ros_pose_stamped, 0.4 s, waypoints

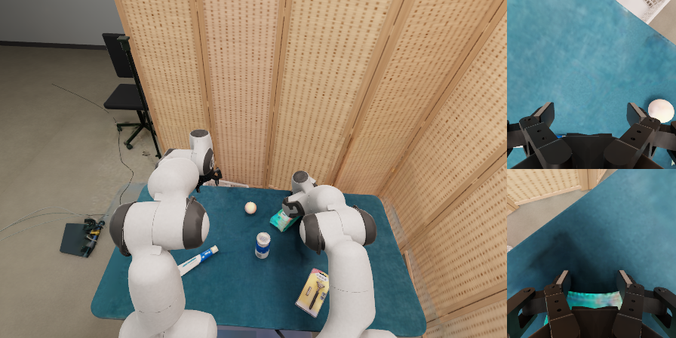R 730 -191 23, 27 -20 -94, -58 -81 0, 55. L 609 298 227, -1 0 -100, 59 -80 0, 84. Camera -118 37 1154, 69 4 -73, 10 -99 4
right_pose: {position: {x: 0.7305, y: -0.1911, z: 0.0228}, orientation: {x: 0.938, y: -0.302, z: 0.161, w: 0.053}}
right_gripper: {position: 0.0547}
left_pose: {position: {x: 0.6087, y: 0.2984, z: 0.2272}, orientation: {x: -0.950, y: -0.313, z: 0.003, w: 0.001}}
left_gripper: {position: 0.0845}

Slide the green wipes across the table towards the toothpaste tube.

right_pose: {position: {x: 0.6570, y: -0.1727, z: 0.0220}, orientation: {x: 0.892, y: -0.437, z: 0.098, w: 0.051}}
right_gripper: {position: 0.0550}
left_pose: {position: {x: 0.6087, y: 0.2986, z: 0.2272}, orientation: {x: -0.950, y: -0.313, z: 0.003, w: 0.002}}
left_gripper: {position: 0.0850}
